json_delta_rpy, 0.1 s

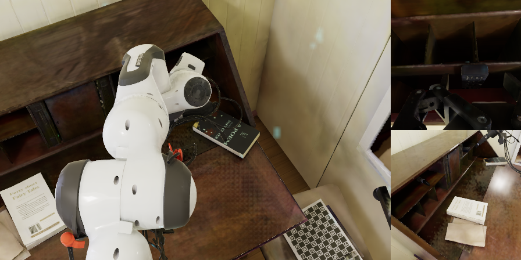R 676 -362 181, 72 -3 -69, 4 100 -1, 78. Camera -135 -68 1198, 50 -25 -83, -44 -90 0

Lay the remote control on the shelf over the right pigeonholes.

{"arm": {"position": {"x": -2.7, "y": 0.0, "z": 0.7}}}
